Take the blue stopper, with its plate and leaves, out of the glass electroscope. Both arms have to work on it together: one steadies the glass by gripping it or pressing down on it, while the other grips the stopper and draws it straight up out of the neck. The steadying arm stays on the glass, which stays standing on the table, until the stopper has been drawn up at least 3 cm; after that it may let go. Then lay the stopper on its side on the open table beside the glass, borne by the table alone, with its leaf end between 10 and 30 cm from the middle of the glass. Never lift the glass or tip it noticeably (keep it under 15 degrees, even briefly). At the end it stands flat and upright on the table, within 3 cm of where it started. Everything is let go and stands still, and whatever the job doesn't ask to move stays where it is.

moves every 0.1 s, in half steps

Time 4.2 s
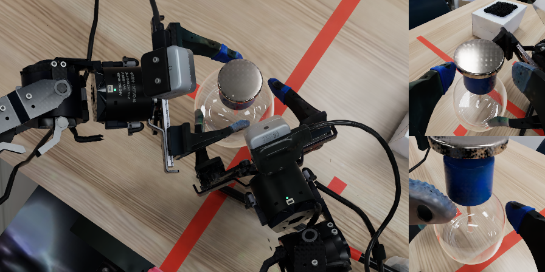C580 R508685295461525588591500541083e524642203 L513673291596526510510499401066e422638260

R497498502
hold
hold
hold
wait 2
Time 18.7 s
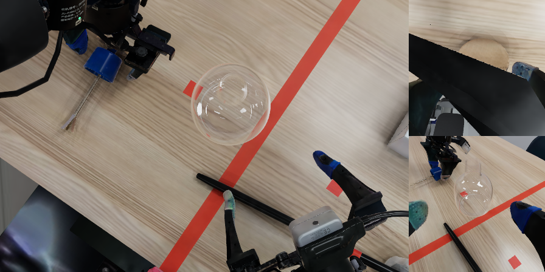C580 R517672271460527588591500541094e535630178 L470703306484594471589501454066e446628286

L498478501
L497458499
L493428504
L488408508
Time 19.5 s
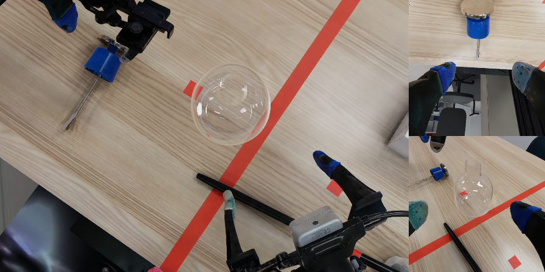C580 R517672271460527588591500541094e535630178 L471680306485594471588500453067e435614294

L494490509
L496496501
L496496501
L496496501
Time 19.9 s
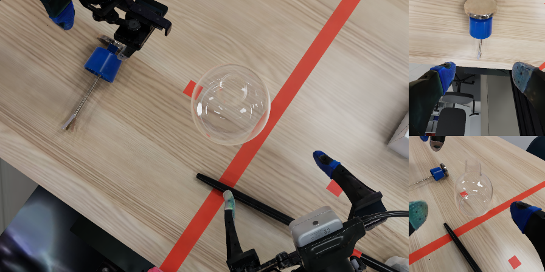C580 R517672271460527588591500541094e535630178 L470680306484594471589501453067e434614294

L497496499
L498498501
hold
hold
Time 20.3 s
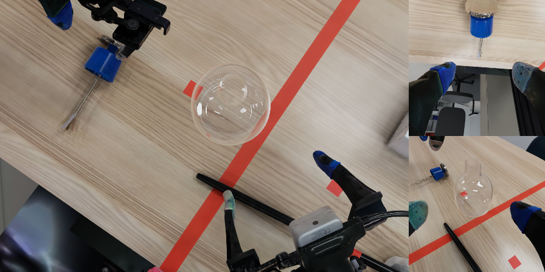C580 R517672271460527588591500541094e535630178 L470679306484594471589501454067e434614294

hold
hold
hold
hold
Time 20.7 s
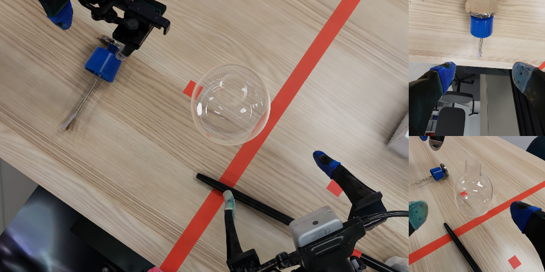C580 R517672271460527588591500541094e535630178 L470679306484594471589501454067e434614294

hold
hold
hold
hold
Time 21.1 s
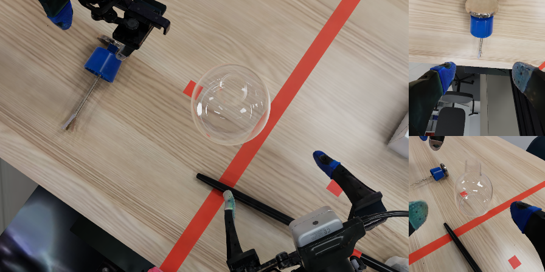C580 R517672271460527588591500541094e535630178 L470679306484594471589501454067e434614294

hold
hold
hold
hold
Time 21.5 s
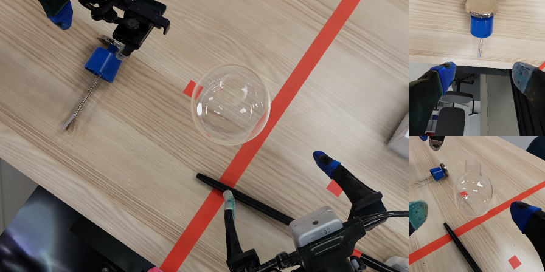C580 R517672271460527588591500541094e535630178 L470679306484594471589501454067e434614294

done
